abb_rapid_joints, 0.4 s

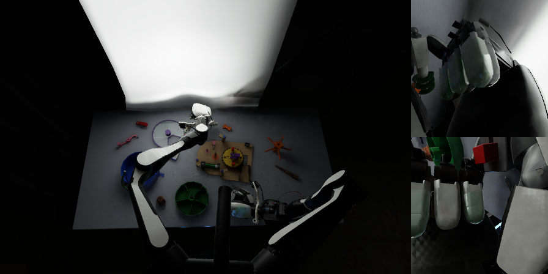R joints -73 -63 38 -26 44 -150, 245 -79 34, 39 11 -91, 27 -96 -1, 29, tips 44 97 65, 48 46 74, 19 76 -1, 32 72 -13, 47 73 -29. L joints 21 -94 97 75 43 -13, 580 100 41, 3 -10 -99, 100 5 3, 15, tips 16 -91 64, 20 -53 70, 9 -76 -4, 27 -74 -14, 44 -77 -30. Camera -31 42 1209, 42 2 -91, 5 -100 0
T_ROB_R: MoveAbsJ [-73.4,-62.7,38.2,-26.5,44.4,-149.9], vmax, fine, tool0;
T_ROB_R: g_MoveTo 28.9;
T_ROB_R: Set_thumb [43.7,96.9,65.0];
T_ROB_R: Set_index [48.4,45.6,73.6];
T_ROB_R: Set_middle [19.3,75.9,-1.1];
T_ROB_R: Set_ring [32.1,72.2,-12.9];
T_ROB_R: Set_little [46.6,72.7,-28.6];
T_ROB_L: MoveAbsJ [21.4,-94.5,96.7,75.1,42.5,-12.5], vmax, fine, tool0;
T_ROB_L: g_MoveTo 14.7;
T_ROB_L: Set_thumb [15.6,-90.9,64.3];
T_ROB_L: Set_index [19.8,-52.7,70.1];
T_ROB_L: Set_middle [9.0,-75.9,-4.3];
T_ROB_L: Set_ring [27.1,-74.1,-14.2];
T_ROB_L: Set_little [44.4,-77.1,-29.7];

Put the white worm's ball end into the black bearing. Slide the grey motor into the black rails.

T_ROB_R: g_MoveTo 12.1;
T_ROB_R: Set_thumb [43.7,97.1,65.1];
T_ROB_L: MoveAbsJ [20.3,-95.3,97.0,85.1,18.3,-9.3], vmax, fine, tool0;
T_ROB_L: g_MoveTo 0.0;
T_ROB_L: Set_thumb [15.5,-91.1,64.4];
T_ROB_L: Set_index [19.8,-52.6,70.1];
T_ROB_L: Set_little [44.4,-77.1,-29.6];
